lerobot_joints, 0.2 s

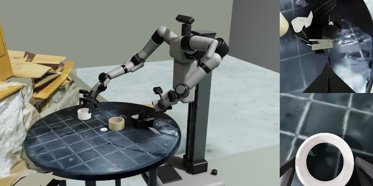R joints -33 19 -32 -66 28 34 -13, 631 -124 51, 60 35 -72, 50 -86 0, 89. L joints -32 99 -61 -116 27 -24 -49, 283 249 142, 3 -71 -70, -100 -3 0, 0. Camera 919 1697 827, -32 -88 -34, -94 34 0
{"right_j1.pos": -32.9, "right_j2.pos": 18.8, "right_j3.pos": -31.8, "right_j4.pos": -65.8, "right_j5.pos": 27.7, "right_j6.pos": 33.7, "right_j7.pos": -13.4, "right_grip.pos": 99, "left_j1.pos": -32.0, "left_j2.pos": 99.5, "left_j3.pos": -61.1, "left_j4.pos": -115.8, "left_j5.pos": 27.5, "left_j6.pos": -23.8, "left_j7.pos": -48.9, "left_grip.pos": 0}

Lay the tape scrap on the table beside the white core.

{"right_j1.pos": -33.1, "right_j2.pos": 23.6, "right_j3.pos": -33.0, "right_j4.pos": -73.1, "right_j5.pos": 32.2, "right_j6.pos": 37.6, "right_j7.pos": -11.2, "right_grip.pos": 100, "left_j1.pos": -32.0, "left_j2.pos": 99.5, "left_j3.pos": -61.1, "left_j4.pos": -115.8, "left_j5.pos": 27.5, "left_j6.pos": -23.8, "left_j7.pos": -48.9, "left_grip.pos": 0}
